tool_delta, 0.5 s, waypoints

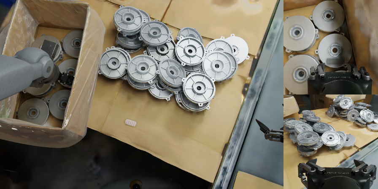R 412 972 222, -40 57 72, 88 0 48, 102. L -286 1080 370, 5 98 20, 95 2 -31, 62. Camera 1140, 0 96 28, 100 0 0

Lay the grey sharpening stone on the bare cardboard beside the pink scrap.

L500499525500500500501
